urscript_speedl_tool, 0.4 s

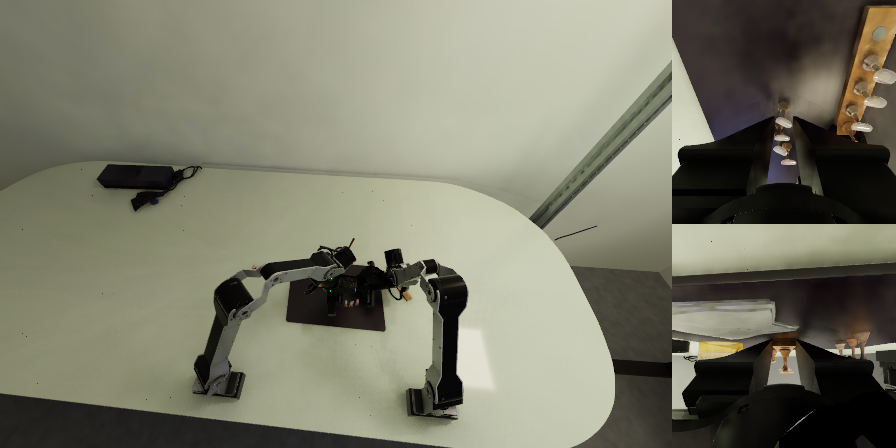R 73 891 433, -85 51 8, -10 -1 -100, 21. L 37 873 374, 27 96 -3, 9 0 100, 16. Camera 905, 2 78 63, 100 -3 0

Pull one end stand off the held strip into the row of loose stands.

speedl(in_tool([0.000, 0.000, 0.000, 0.00, 0.00, 0.00]), a=5) # right
rq_move(255) # right
speedl(in_tool([0.001, 0.003, -0.002, 0.01, 0.01, 0.00]), a=5) # left
rq_move(162) # left
